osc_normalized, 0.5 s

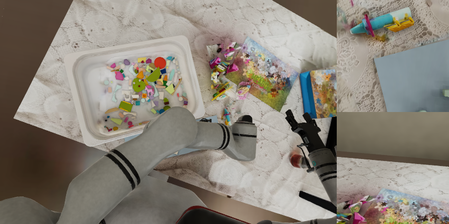R 421 -329 217, 79 21 -58, 25 -97 -1, 64. L 265 -98 22, 2 -3 -100, -94 -35 0, 24. Camera 195 177 760, 12 -17 -98, 37 -91 20

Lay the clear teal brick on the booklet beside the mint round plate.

[0.000, 0.000, 0.000, 0.000, 0.000, 0.000, -1.00, 0.002, 0.220, 0.553, 0.013, 0.013, 0.028, 0.30]
